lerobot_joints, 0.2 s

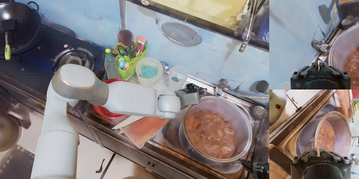R joints -57 -19 -42 126 -18 4 8, 254 -325 108, 48 41 -77, 73 29 61, 8. L joints -8 -75 88 -84 -63 14 -22, 559 -183 96, 56 -61 -56, -82 -32 -47, 8. Camera 81 74 1007, 44 5 -90, 12 -99 0
{"right_j1.pos": -57.0, "right_j2.pos": -18.8, "right_j3.pos": -42.4, "right_j4.pos": 125.9, "right_j5.pos": -17.9, "right_j6.pos": 3.8, "right_j7.pos": 8.5, "right_grip.pos": 8, "left_j1.pos": -8.0, "left_j2.pos": -74.6, "left_j3.pos": 87.7, "left_j4.pos": -83.8, "left_j5.pos": -63.2, "left_j6.pos": 14.1, "left_j7.pos": -21.9, "left_grip.pos": 8}

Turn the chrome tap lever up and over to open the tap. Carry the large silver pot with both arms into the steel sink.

{"right_j1.pos": -57.1, "right_j2.pos": -17.6, "right_j3.pos": -42.4, "right_j4.pos": 125.0, "right_j5.pos": -18.1, "right_j6.pos": 3.4, "right_j7.pos": 8.5, "right_grip.pos": 0, "left_j1.pos": -7.0, "left_j2.pos": -74.7, "left_j3.pos": 86.4, "left_j4.pos": -82.7, "left_j5.pos": -61.9, "left_j6.pos": 13.7, "left_j7.pos": -21.6, "left_grip.pos": 0}
